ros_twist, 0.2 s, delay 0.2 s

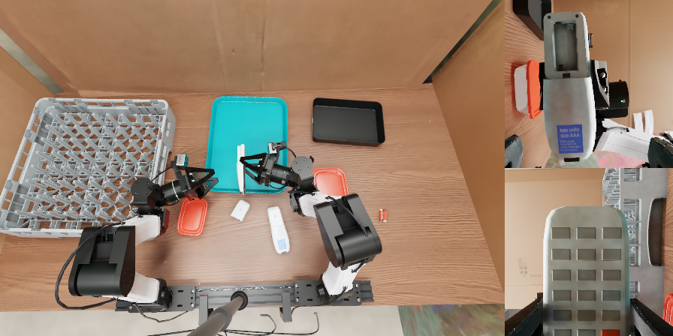R 375 -12 174, 34 94 -2, -3 -1 -100, 46. L 329 82 193, 32 -95 1, -3 0 100, 77. Camera 54 -33 945, 37 0 -93, -4 -100 -1

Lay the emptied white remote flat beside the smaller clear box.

right_twist: {linear: {x: 0.000, y: 0.000, z: 0.000}, angular: {x: 0.00, y: 0.00, z: 0.00}}
right_gripper: {position: 0.002}
left_twist: {linear: {x: -0.003, y: 0.000, z: -0.007}, angular: {x: 0.00, y: -0.01, z: 0.00}}
left_gripper: {position: 0.078}
